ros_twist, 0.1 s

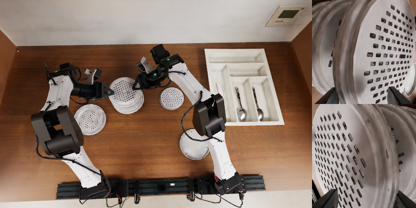R 424 100 126, -15 73 -66, 36 -59 -73, 47. L 397 229 128, 14 -74 -66, -12 -67 73, 42. Camera 35 45 931, 36 -3 -93, -3 -100 2

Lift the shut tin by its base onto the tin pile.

right_twist: {linear: {x: 0.000, y: 0.000, z: -0.037}, angular: {x: -0.02, y: 0.02, z: -0.05}}
right_gripper: {position: 0.046}
left_twist: {linear: {x: 0.005, y: 0.002, z: -0.027}, angular: {x: 0.00, y: 0.06, z: 0.02}}
left_gripper: {position: 0.042}
